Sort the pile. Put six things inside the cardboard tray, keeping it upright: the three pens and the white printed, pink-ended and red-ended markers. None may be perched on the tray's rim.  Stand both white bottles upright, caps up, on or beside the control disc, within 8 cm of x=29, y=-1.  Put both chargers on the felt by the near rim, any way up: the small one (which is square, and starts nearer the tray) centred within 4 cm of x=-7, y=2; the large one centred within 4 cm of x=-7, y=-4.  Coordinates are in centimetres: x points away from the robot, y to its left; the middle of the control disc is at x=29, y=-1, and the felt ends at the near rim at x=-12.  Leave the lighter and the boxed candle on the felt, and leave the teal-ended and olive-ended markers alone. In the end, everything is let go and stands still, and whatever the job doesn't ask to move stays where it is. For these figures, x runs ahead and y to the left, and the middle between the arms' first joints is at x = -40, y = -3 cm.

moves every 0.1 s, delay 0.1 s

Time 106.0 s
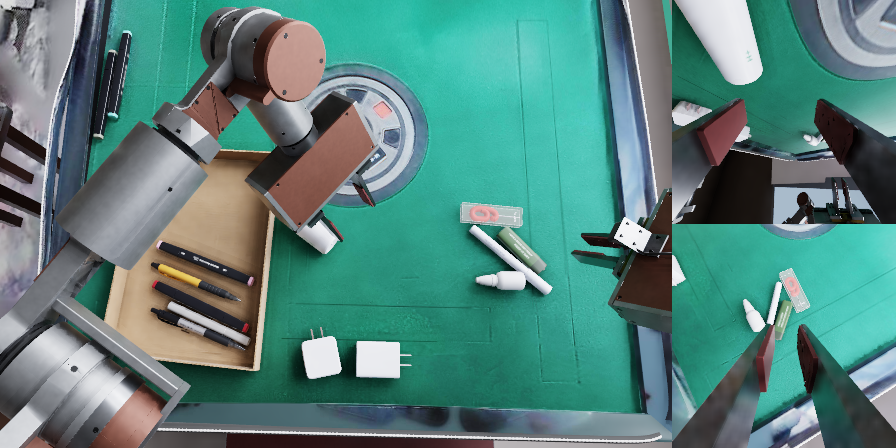C576 R574658283457587526552500585018e650633207 L503670295537586466567500574058e435602250

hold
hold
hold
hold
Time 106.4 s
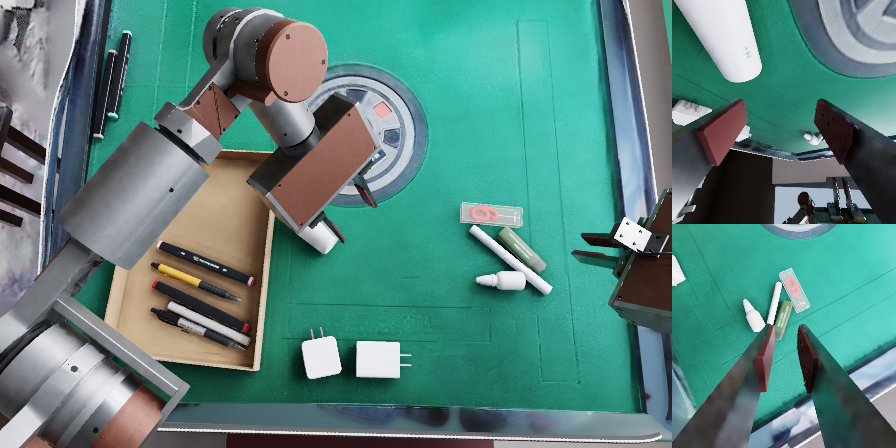C576 R574658283457587526552500585018e650633207 L503670295537586466568500574058e435602250

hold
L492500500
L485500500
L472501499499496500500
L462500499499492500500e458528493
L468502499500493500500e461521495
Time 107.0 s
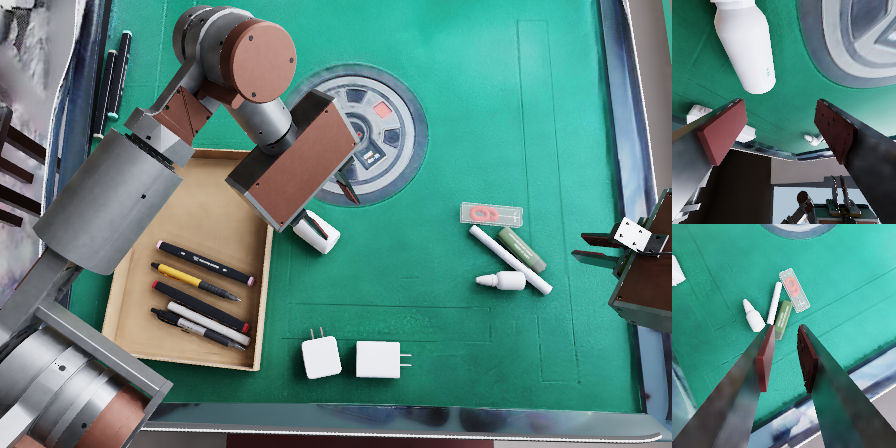C576 R574658283457587526552500585018e650633207 L493669296540586468563500578058e427608249

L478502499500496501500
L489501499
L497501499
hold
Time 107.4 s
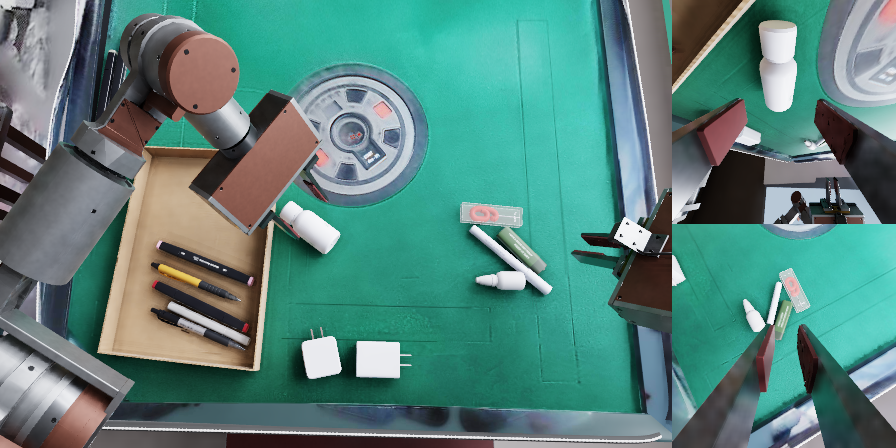C576 R575658283457587526552500585018e650633207 L487670296540587470560500580058e419613248

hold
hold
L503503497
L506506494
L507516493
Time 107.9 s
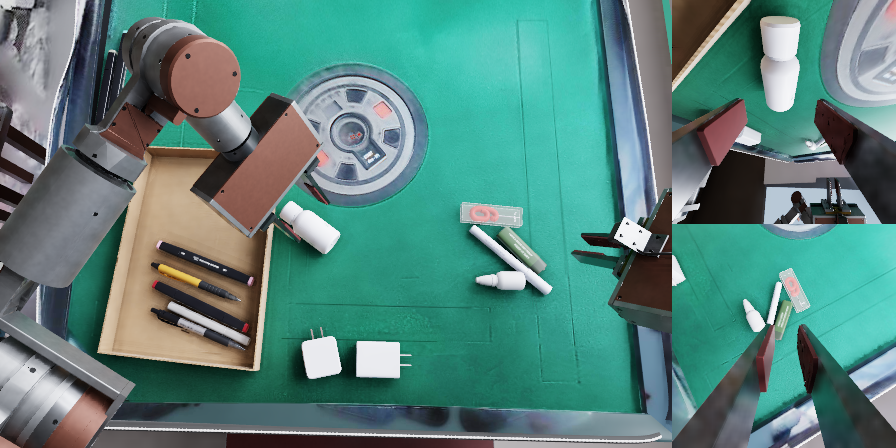C576 R574658283457587526552500585018e650633207 L488671295540586469560501580058e419614247

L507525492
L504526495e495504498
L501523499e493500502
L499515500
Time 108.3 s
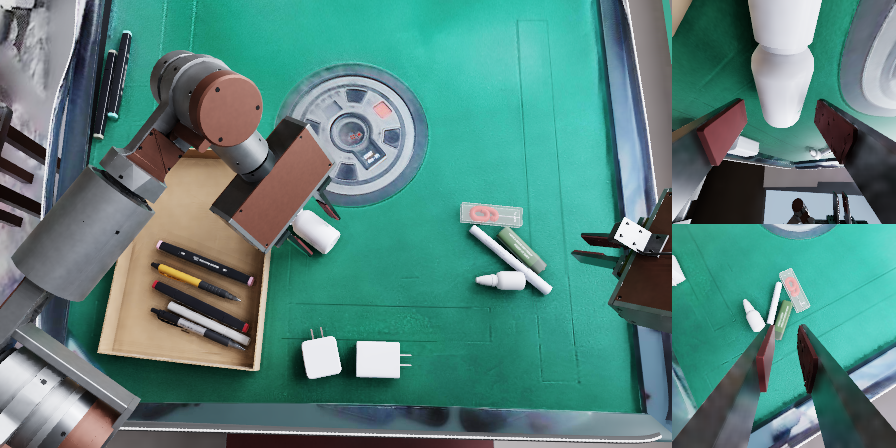C576 R574658283457587526552500585018e650633207 L491681292540586469560501580058e419616245

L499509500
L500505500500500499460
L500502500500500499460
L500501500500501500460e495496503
